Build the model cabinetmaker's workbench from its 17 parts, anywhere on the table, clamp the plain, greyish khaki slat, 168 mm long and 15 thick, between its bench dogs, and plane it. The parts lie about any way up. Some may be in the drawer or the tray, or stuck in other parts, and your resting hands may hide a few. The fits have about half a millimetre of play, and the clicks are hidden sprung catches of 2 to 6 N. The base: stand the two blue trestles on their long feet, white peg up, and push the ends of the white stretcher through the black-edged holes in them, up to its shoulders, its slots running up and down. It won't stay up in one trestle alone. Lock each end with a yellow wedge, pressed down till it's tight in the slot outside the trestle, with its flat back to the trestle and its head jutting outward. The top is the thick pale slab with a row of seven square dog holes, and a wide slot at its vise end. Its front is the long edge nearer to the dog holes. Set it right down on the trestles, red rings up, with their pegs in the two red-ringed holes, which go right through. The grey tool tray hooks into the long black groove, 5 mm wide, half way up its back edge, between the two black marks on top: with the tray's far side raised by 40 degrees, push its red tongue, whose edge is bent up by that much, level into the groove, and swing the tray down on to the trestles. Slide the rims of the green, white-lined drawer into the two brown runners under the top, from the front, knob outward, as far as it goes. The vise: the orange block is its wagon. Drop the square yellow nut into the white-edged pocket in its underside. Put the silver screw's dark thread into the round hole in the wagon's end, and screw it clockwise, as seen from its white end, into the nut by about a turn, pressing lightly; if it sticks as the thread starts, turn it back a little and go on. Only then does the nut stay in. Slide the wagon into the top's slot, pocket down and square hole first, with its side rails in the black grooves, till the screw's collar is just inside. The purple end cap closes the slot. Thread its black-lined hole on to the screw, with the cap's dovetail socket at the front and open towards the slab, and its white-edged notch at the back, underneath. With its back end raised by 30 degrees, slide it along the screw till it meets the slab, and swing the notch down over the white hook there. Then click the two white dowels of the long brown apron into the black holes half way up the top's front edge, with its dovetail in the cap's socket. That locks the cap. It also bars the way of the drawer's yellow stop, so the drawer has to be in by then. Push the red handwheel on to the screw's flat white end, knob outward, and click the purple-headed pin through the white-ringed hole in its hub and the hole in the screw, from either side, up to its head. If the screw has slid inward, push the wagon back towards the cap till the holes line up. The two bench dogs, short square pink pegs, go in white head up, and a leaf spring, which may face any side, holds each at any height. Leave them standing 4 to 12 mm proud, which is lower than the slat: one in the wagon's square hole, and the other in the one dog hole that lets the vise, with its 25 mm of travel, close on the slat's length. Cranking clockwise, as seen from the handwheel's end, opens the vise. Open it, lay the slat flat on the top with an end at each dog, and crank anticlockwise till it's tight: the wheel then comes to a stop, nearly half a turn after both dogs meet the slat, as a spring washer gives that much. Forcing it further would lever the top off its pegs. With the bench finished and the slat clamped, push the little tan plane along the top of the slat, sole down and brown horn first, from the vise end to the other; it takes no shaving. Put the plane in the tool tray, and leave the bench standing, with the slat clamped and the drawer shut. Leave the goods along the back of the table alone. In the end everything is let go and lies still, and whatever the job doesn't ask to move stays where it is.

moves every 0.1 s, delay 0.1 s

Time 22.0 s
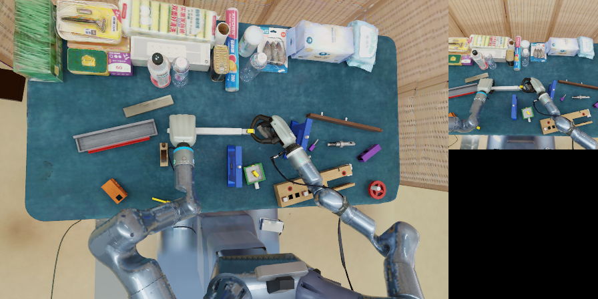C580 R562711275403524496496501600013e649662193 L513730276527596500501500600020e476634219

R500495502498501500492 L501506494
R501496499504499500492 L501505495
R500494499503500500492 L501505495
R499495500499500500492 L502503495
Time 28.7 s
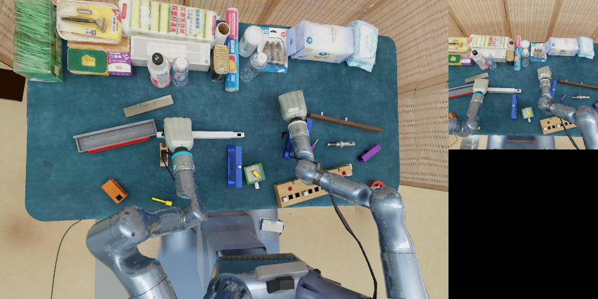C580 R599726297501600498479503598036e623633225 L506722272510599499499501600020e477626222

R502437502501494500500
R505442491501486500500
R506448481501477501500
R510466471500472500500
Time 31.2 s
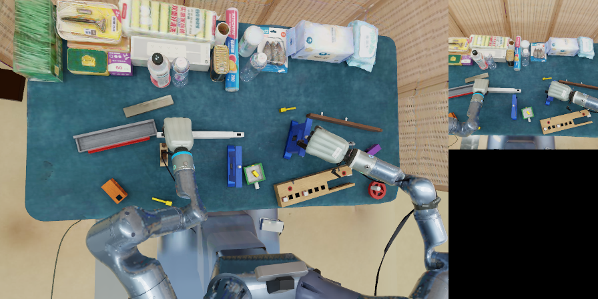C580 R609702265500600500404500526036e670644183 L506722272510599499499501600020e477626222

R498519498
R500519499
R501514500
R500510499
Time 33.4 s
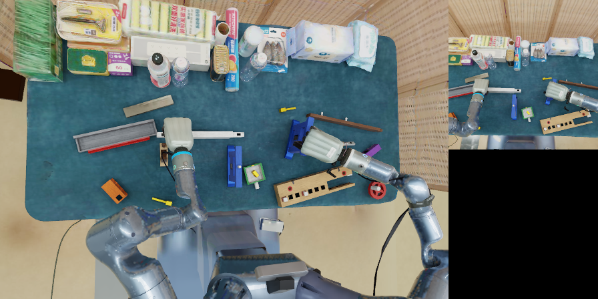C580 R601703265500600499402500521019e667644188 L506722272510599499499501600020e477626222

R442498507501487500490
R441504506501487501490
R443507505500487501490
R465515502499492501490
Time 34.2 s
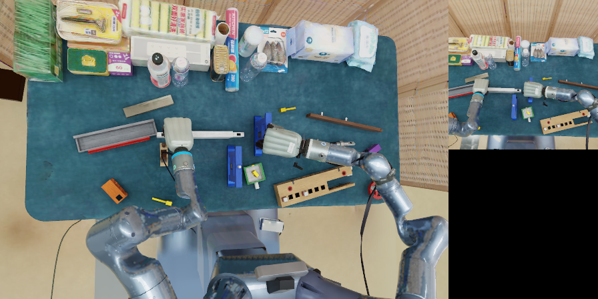C580 R576710267501600500400501500019e654648204 L506722272510599499499501600020e477626222

R498499499
R498499500
R498498500
R498499500
R498499500
hold
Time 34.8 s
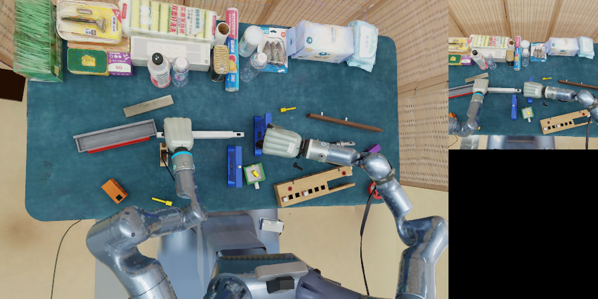C580 R575710267500600500400500500019e654648204 L506722272510599499499501600020e477626222

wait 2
R499502500
R499505499
R499507499
R499507499
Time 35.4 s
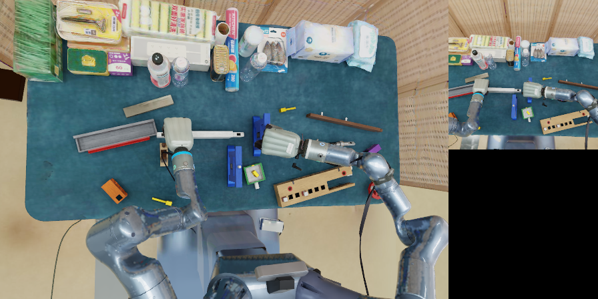C580 R575711267500600500400500500019e654648204 L506722272510599499499501600020e477626222

R500505500
R501504500
R502504499
R502504499
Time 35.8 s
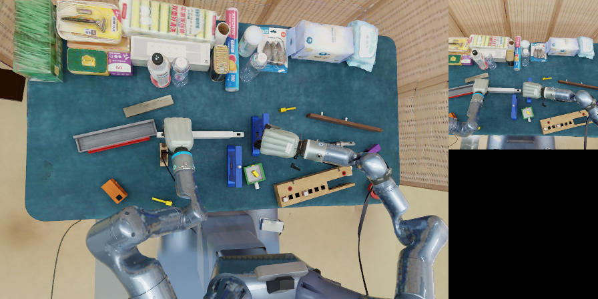C580 R574711267499600500400499500019e653649204 L506722272510599499499501600020e477626221

R502504499
R502504499
R502503499
R502503499
R502503499 L507501502501501494490
R502503499 L513503503501502488490
R502503499 L518502502501502492490
R502503499 L522500501
R502503499 L517499500
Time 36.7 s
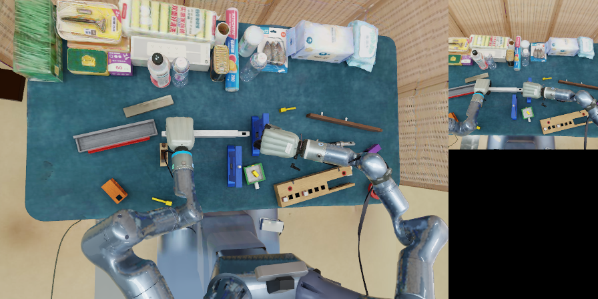C580 R574711267499600500400499500019e653649204 L511723273520598500501500600020e475628220

R502503499 L505500500
R502503499
R502503499
R502503499
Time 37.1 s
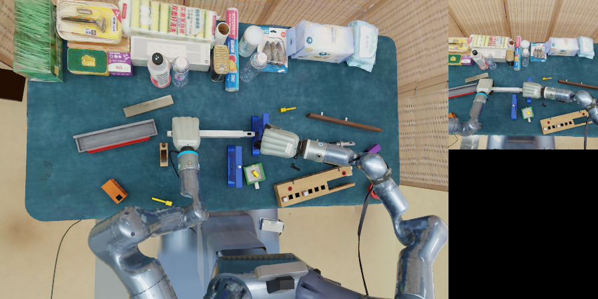C580 R574711267499600500400499500019e653649204 L514723273521598500502500600020e477629221

R502503499
R502503499
R502503499
R502503499 L504500500501500499490
R502503499 L508499500502501497490
R502503499 L507499500
R502503499 L503499500
R502503499
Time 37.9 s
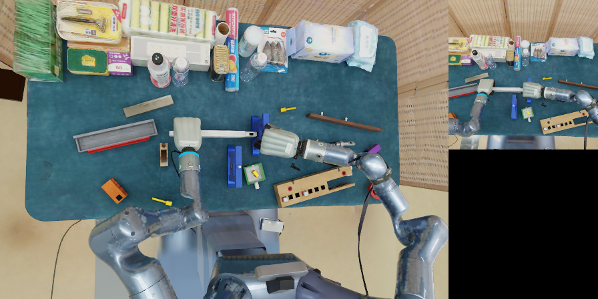C580 R574711267499600500400499500019e653649204 L516723273523597501502498600020e477630221

R502503499
R502503499
R502503499
R502503499
R502503499
R502503499
R502503499 L503500500
R502503499 L505500500
R502503499 L506500500
R502503499 L505500501
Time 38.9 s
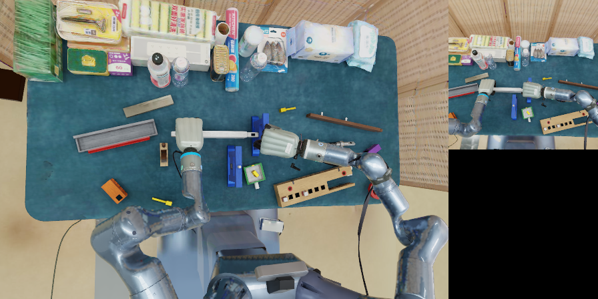C580 R574711267499600500400499500019e653649204 L518723273524597502502498600020e478630221

R502503499 L506500501
R502503499 L507500500
R502503499 L506499500
R502503499 L504499501
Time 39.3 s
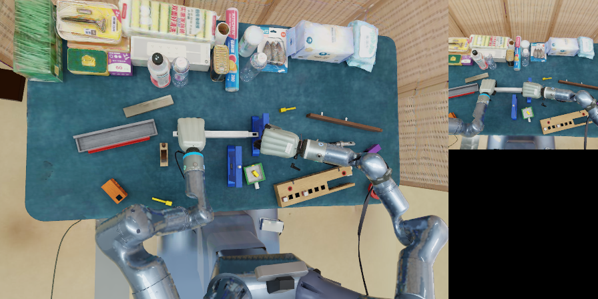C580 R574711267499600500400499500019e653649204 L519723273523597502502498600020e479631222

R502503499 L502500501
R502503499
R502503499
R502503499
R502503499
R502503499
R502503499 L504499500
R502503499 L506499500
R501503499 L507500500
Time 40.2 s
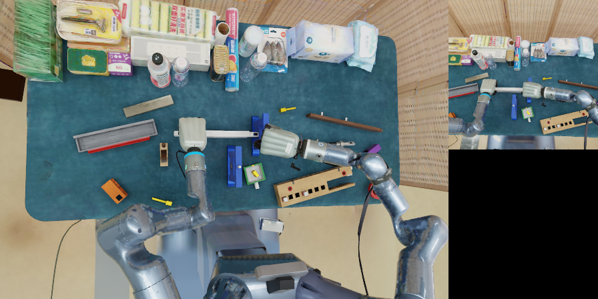C580 R574711267499600500400499500019e653649204 L520723273523597502502498600020e480631222

R501503499 L508500500
R502503499 L509499499
R502503499 L506500499
R501503499 L506500500
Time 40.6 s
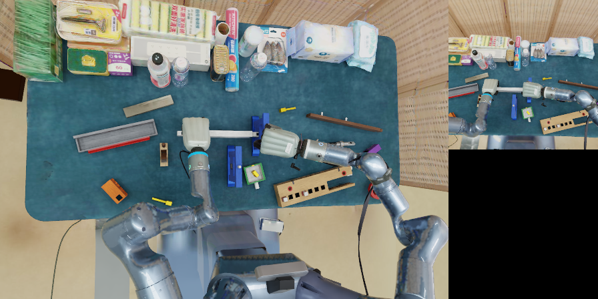C580 R574711267499600500400499501019e653649204 L522723273523597502502498600020e482632222

R501503498 L508500499
R501503498 L508500499
R501503498 L506500499
R501503498 L507500499
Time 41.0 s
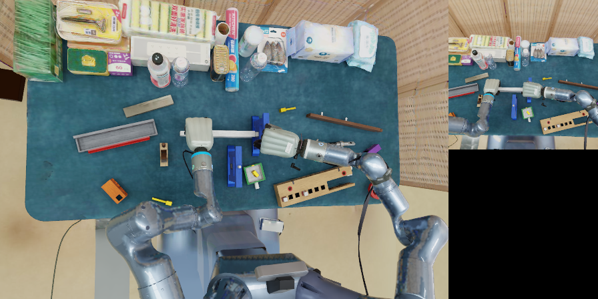C580 R574711268499600501400499501019e653649204 L525723273523597502502498600020e484632223

R501503498 L507500500
R501503498 L507500499
R501503498 L507500499
R501503498 L507500499
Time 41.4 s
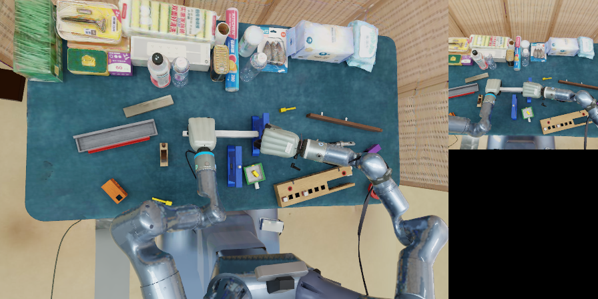C580 R574711268499600501400499501019e653649204 L527723273523597502502498600020e485633223

R501503498 L504501499
R501503498
R501503498
R501503498
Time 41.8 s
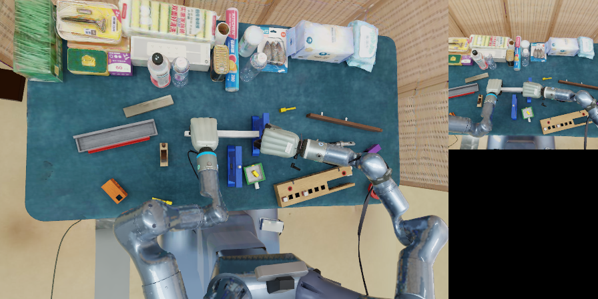C580 R574711268499600501400499501019e653649204 L528723273523597502502498600020e486633223

R501503498
R501503498
R501503498
R501503498
R501503498 L500500500500500500528
R501503498 L500500500500500500528
R501503498 L500500500500500500516
R501503498 L497501500500500501505
R501503498 L497501500
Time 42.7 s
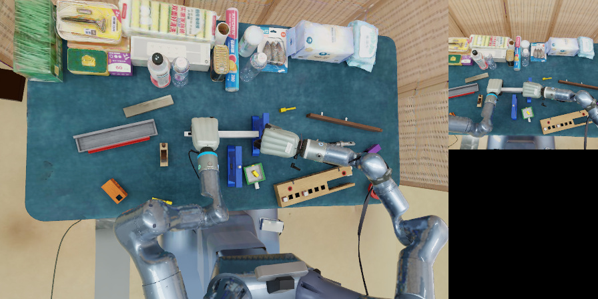C580 R574711268499600501400499501019e653649204 L529723273523597502502497600034e486633224

R501503498 L498501500
R502503498
R502503498
R501503498
R501503498
R502503498
R502503498
R501503498 L498489500
R501503498 L497479500
R502503498 L499471498502505500500
R502503498 L502470493503511501500
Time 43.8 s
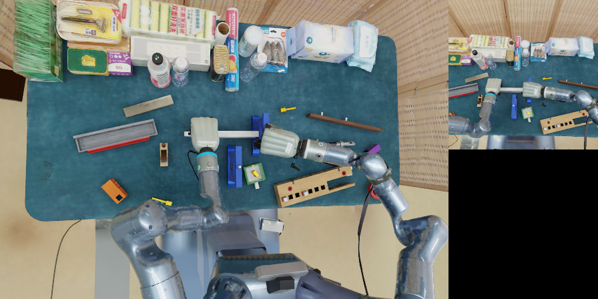C580 R574711268499600501400499501019e653649204 L528718273523597501504498600034e484629224

R501503498 L506472488506521503500
R501503498 L509475484508527504500
R502503498 L511477481508530504500
R502503498 L512477481508530504500
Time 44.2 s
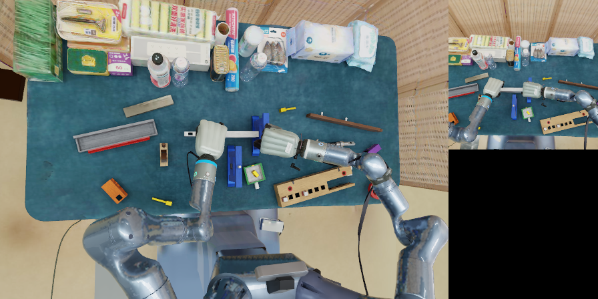C580 R574711268499600501400499501019e653649204 L531707267519598503535490593034e477619222

R501503498 L512479480508530504500
R501503498 L513481479508531504500
R502503498 L513484478509530505500
R502503498 L512487478511528507500
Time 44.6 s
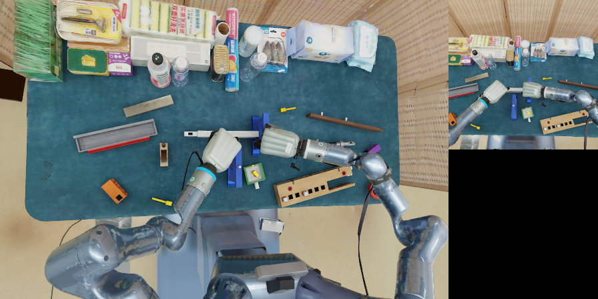C580 R574711268499600501400499501019e653649204 L536698259515599508571484568034e469610218

R501503498 L513491477516523510500
R501503498 L513493477522519512500
R502503498 L517497473522516510500
R502503498 L517501474522515510500
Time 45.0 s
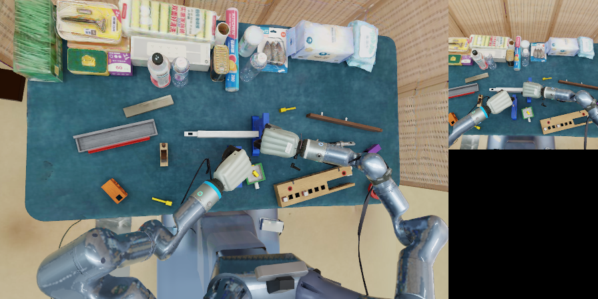C580 R574711268499600501400499501019e653649204 L542694249503594535593485533034e469611217

R502503498 L517505473521515511500
R502503498 L517507472521515511500
R501503498 L515508475519514509500
R501503498 L514508479516512507500
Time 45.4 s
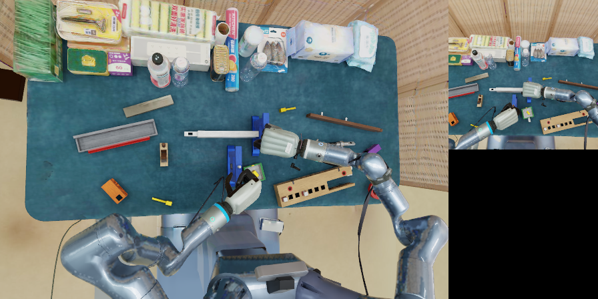C580 R574711268499600501400499501019e653649204 L549697239498578563600496508034e472624219

R502503498 L508512491510507505500
R502503498 L505516499503503502500
R502503498 L501510503
R502503498 L501503499
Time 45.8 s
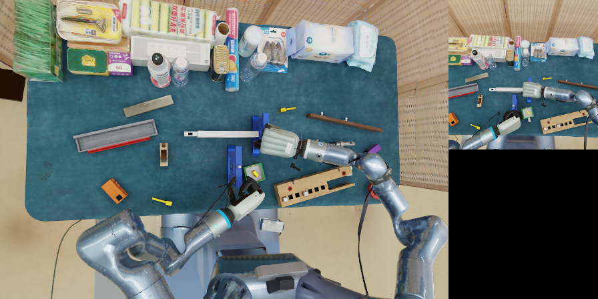C580 R574711268499600501400499501019e653649204 L551702237499571570600500501034e474630219

R502503498
R502503498
R502503498
R502503498
R502503498
R502503498
R502503498 L500508503
R502503498 L500515507500501500500
R502503498 L500517509
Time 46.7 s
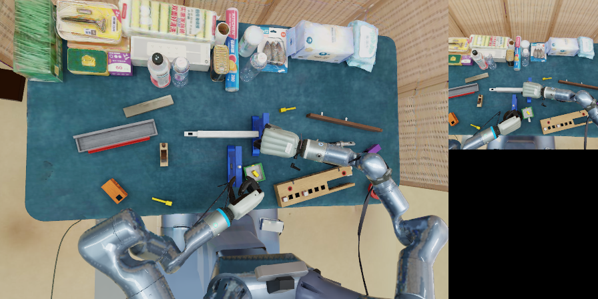C580 R574711268499600501400499501019e653649204 L551704238499571570600500501034e475632219

R502503498 L501515508
R502503498 L500511505
R502503498 L500506504
R502503498 L501503502
